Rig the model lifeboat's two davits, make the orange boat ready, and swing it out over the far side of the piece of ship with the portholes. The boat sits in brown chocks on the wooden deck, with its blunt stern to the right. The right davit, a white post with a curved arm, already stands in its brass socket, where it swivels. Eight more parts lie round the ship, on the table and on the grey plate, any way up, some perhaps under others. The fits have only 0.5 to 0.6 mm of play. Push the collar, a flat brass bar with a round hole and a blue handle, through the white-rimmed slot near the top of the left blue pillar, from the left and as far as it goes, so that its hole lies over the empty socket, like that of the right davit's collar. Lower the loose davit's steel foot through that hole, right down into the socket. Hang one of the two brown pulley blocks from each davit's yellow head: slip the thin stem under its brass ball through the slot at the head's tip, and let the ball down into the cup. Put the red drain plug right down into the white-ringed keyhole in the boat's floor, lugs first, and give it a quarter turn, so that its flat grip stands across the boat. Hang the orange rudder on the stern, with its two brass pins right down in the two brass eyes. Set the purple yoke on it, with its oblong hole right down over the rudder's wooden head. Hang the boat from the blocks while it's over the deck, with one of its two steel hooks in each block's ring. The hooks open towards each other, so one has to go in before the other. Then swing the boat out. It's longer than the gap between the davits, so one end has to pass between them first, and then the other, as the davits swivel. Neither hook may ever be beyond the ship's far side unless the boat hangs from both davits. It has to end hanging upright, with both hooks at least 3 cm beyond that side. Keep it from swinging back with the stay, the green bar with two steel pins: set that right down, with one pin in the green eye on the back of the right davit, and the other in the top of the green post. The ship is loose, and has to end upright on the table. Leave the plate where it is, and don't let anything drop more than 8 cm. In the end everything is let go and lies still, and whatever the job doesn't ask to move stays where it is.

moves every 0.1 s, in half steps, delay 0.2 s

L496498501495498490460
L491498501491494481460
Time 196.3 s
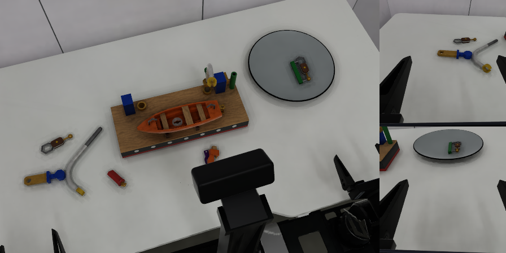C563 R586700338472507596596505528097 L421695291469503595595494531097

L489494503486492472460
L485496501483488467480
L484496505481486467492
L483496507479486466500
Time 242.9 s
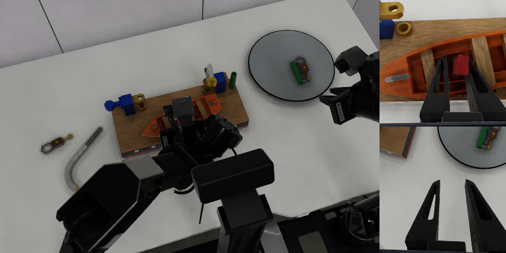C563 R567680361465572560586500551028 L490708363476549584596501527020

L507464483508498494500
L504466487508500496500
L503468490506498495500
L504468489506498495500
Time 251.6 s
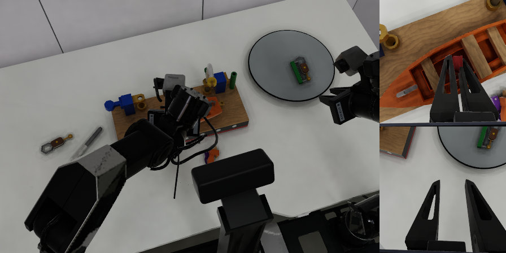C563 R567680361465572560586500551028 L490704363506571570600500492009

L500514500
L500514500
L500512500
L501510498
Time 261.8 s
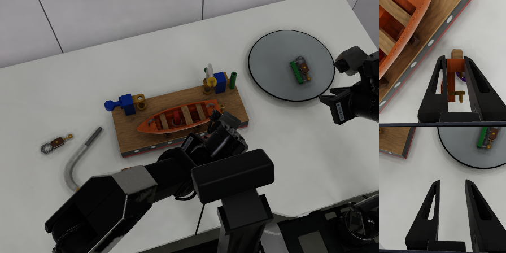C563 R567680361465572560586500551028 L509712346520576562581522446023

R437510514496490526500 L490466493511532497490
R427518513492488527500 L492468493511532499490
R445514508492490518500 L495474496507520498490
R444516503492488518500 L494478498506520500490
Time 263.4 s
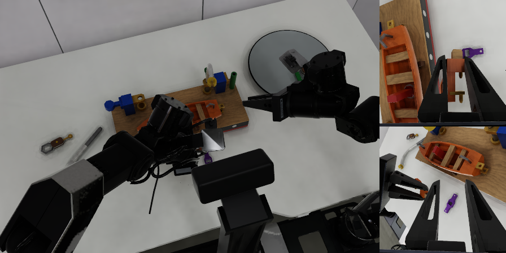C563 R525685358414543527550560562028 L505702341558575532510533406023

R456518446480476517500 L490476497501532496490
R472514462486484510500 L494482500501520498490
R479514466489486507500 L496482501501514496490
R481508467489486507500 L497482497504516495490
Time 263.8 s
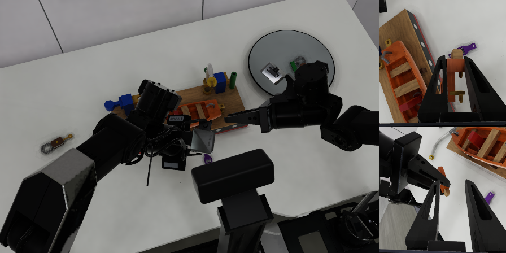C563 R516687349406534509532574559028 L504699339564575517487533406023

R483510467488486505500 L493482496504516495490
R486510472490488505500 L494482498501514496490
R488508477492492504500 L496486499501508496490
R491508481495492503500 L499488502501506496490
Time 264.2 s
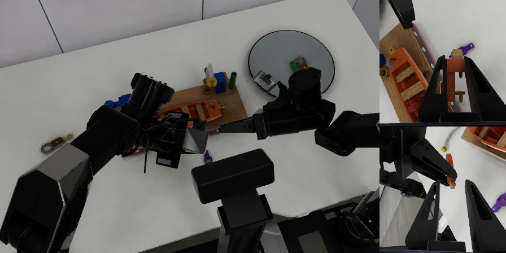C563 R512688344404529499523580556028 L502696338568573511477534409023

R493506481495492503500 L499488497503508497490
R493506481493492502500 L498486499503508497490
R494508479494492500500 L496486499503508497490
R493506481495494503500 L498486499501508496490
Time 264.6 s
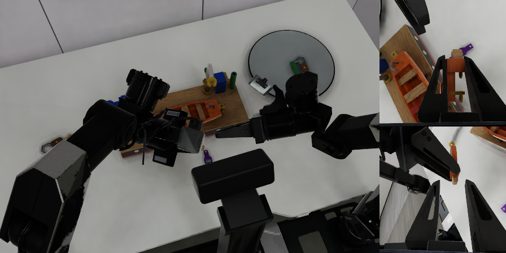C563 R511689341404526493519582554028 L502694338570571507473536411023

R496504486 L500490500
R499504491 L502494501
R500504494
R500502494 L500496500
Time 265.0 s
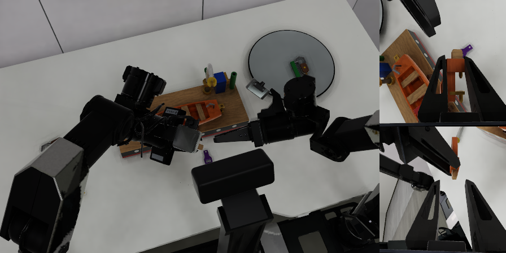C563 R510689339404525491516584552028 L501693338572570504470536412023

R500502494 L500496500
R499502496 L500496500
R501502496 L502496501
hold
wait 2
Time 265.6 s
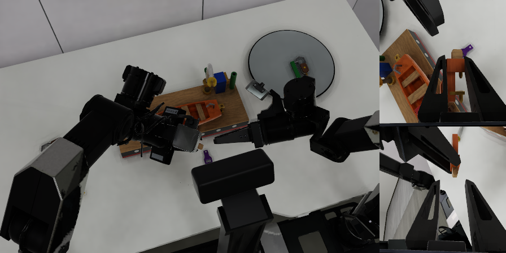C563 R510689338404525490516584552028 L501693338572570505470536412023

hold
R482506498498498499496
R467510498497500501500
R469510499
R473506500499500502495
R475504500499500502495
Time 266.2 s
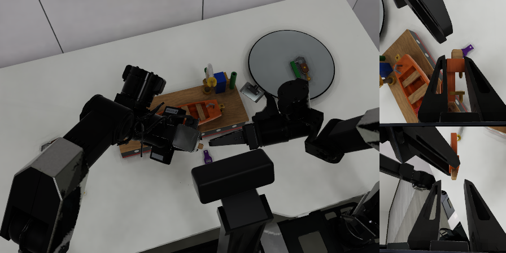C563 R507691337404525489516585550026 L501693338572570505470537412023

R474504502
R479504502
R480502502
R483500501
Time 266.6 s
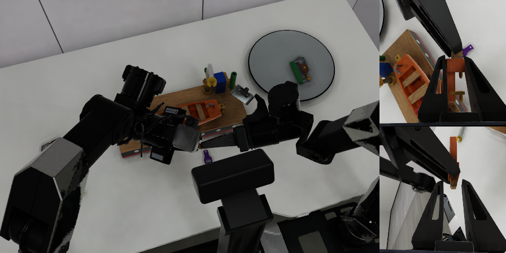C563 R503692337404524488515585550021 L501693338572570505470537412023

R483500501
R483500501
R489498503
R492496504
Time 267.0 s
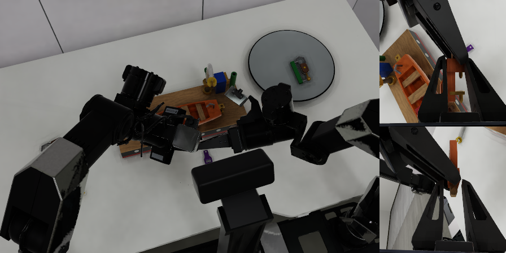C563 R500693337404524488515585550021 L501693338572570505470537412023

R497496503499500502479
R497498503500500500479
R497498503502502501490
R497496503502502501491
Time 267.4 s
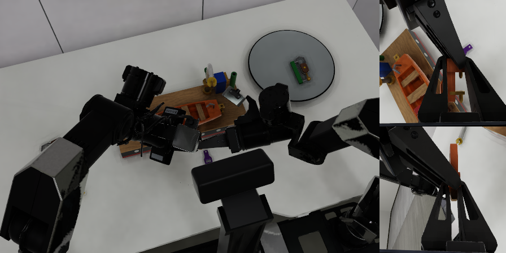C563 R499693337404524488515585550010 L501693338571570504470536412023

R499498502500500500491
hold
R499496502
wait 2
L501500498500500500514
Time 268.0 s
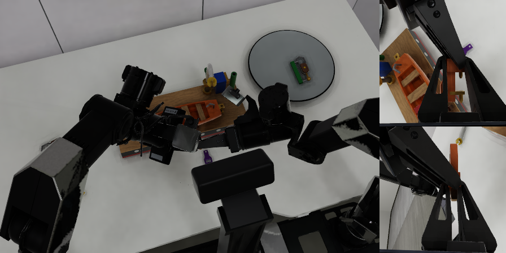C563 R499693337404524488515585550010 L501693338571570505470536412023

L500498500500500500513
L500500500500500500511
hold
L486492498
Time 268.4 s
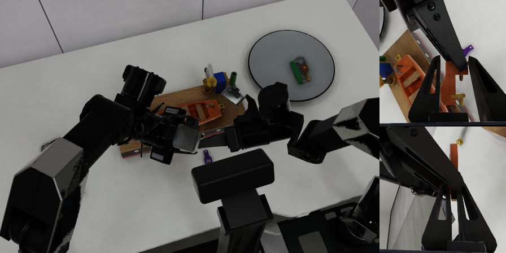C563 R499693337404524488515585550010 L502692338572570505470537412034

L475480498
L466470500
L462462501
L466468500
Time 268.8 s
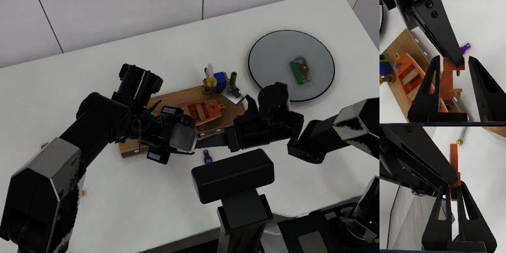C563 R499693337404524488515585550010 L499691337571570504469536412034

L472472502
L483486501
L491494501
hold
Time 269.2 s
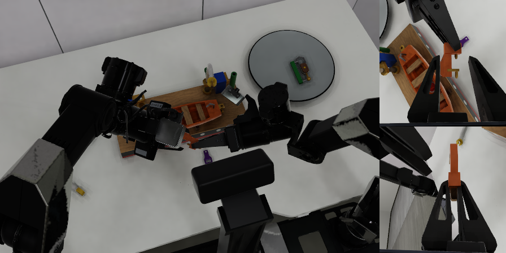C563 R499693337404524488515585550010 L494685337572570504470536412034

hold
hold
hold
hold
hold
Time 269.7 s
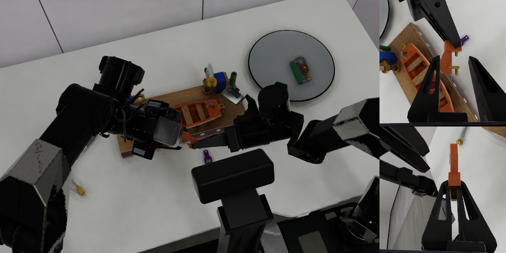C563 R499693337404524488515585550010 L493685337571570504470536412034

hold
R504500501491506495491 L484496503497488501500
R507500504482512490491 L467492504495478503500
R513498504476516488491 L455488504494470505500
R516494503475518488491 L448486505494466505500
R518494502475520488491 L447484502495464503500
R519492500475520488491 L448486500495462503500
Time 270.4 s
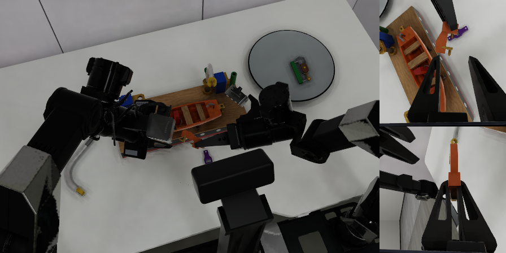C563 R501694338405530493526590536010 L487684338569572512483531406034

R521494500475518488491 L449486496495464503500
R523496501475518486491 L449486496496464501500
R522498509475522486491 L447486496496464501500
R520498515475522488491 L447488494496464501500
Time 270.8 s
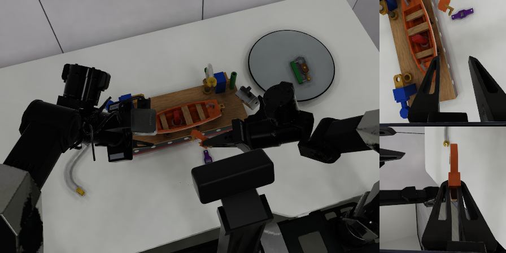C563 R505694338408539499538591514010 L477682338562574524507525404034

R517500518475520488491 L450488493496462499500
R516502522473522485491 L451490491496462499500
R516504524473522485491 L451490489498464499500
R513504525475520486491 L451490489499464497500
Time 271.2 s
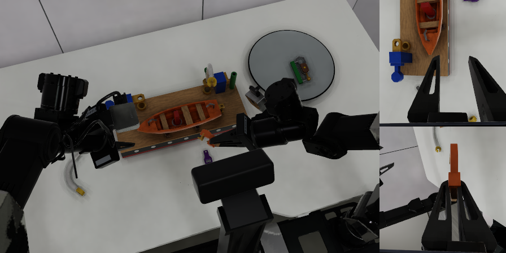C563 R509695340413549504548587490010 L467681337554576535532521407034

R514506528475520486491 L452490487499464497500
R514506530473522485491 L450492486499462497500
R514506530471522485491 L452492485499462496500
R514506528473522485491 L453494483499464496500
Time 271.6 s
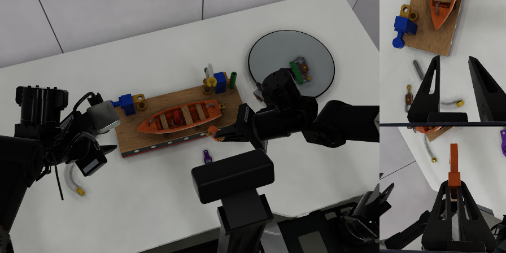C563 R512696344419558505554578467010 L458680335545577546554517418034

R517506526473522485491 L455494482499464496500
R519504525473522485491 L455494482502462494500
R519502527473522485491 L456496480502462494500
R517502526475522486491 L457496478502464494500
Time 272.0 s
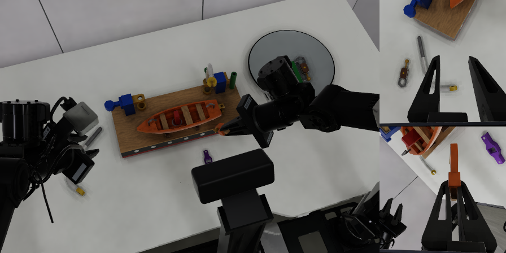C563 R515698348426568504555563445010 L449679332534577554574513434034

R516502528475524486491 L457496476502464494500
R516502528473524485491 L457498476504462493500
R514502534473522485491 L459498477504464493500
R513504540473522485491 L460498475504464493500
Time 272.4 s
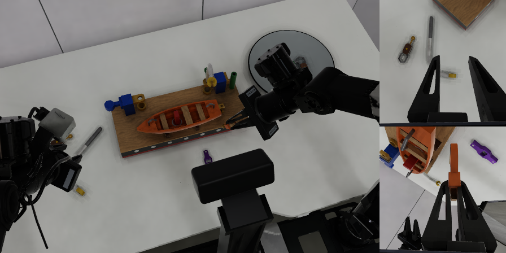C563 R519699352434575501551546427010 L441679328523576561589510455034

R511506545473522485491 L460498475504464493500
R508506549473522487491 L462500473504464493500
R507506550471522487491 L462500473507464492500
R508508549473522487491 L466502475507466492500
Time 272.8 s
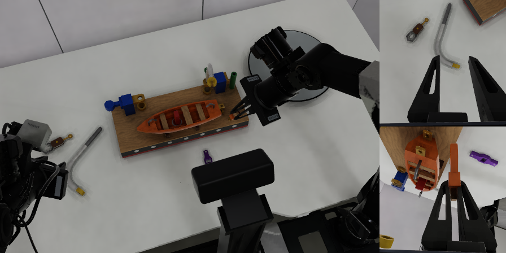C563 R521700359443582496543525413010 L433680323511574566598505479034

R506506533484514491491 L478500483506478495500
R506506527485512493491 L487498488503486499500
R507504523483512493491 L488500492503488499500
R508506528485512493491 L488502492503488497500
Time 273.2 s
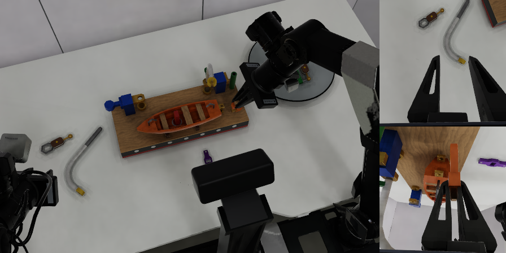C563 R523701366449585489533508406010 L427680319501572569600501497034

R507506519489508494491 L492502493503490497500
R498502508494506498491 L494500498
R489500501 L498498499
R484500497
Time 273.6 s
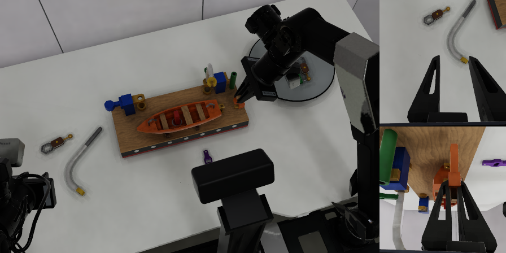C563 R524702370452586485527499404010 L426680317498571570600499504034

R480498496
R483500495498498499491
R488500498
R496500499
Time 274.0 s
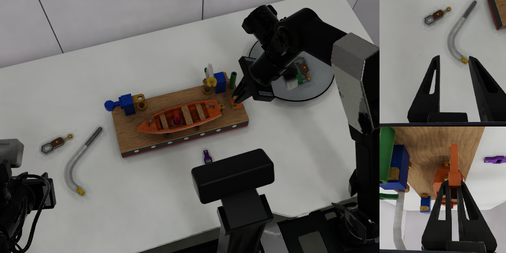C563 R522702369451586485526498403010 L426680317497571570600499504034

hold
hold
hold
R492498499502498501491
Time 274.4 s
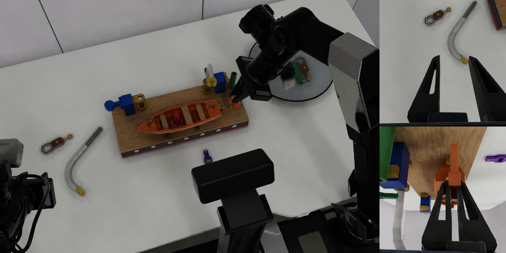C563 R521702370452586484526497404010 L426680317497571571600499505034

R487496500503496503491
R485496501503496503491
R491500501
R496500501
hold
